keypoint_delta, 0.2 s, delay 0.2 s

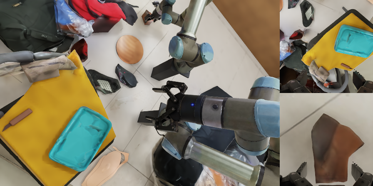R 664 1192 816, 0 100 0, 95 0 30, 87. L 263 471 44, -46 87 15, -29 1 -96, 88. Camera 1247, 43 89 14, 90 -43 0

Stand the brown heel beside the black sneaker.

R499504502537499511461499488
